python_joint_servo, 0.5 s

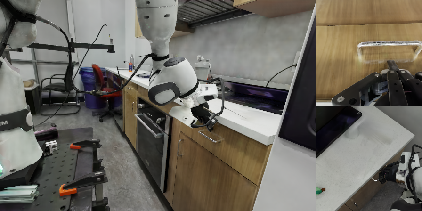R joints -18 43 24 -126 21 207 -32, 667 15 127, 62 5 -78, -8 100 0, 0. Camera 213 -466 396, 38 88 -28, 93 -38 6
arm.servo_j([-0.313, 0.747, 0.411, -2.193, 0.368, 3.617, -0.566])
arm.gripper.move(0.000)

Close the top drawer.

arm.servo_j([-0.279, 0.377, 0.371, -2.440, 0.458, 3.390, -0.527])
arm.gripper.move(0.061)
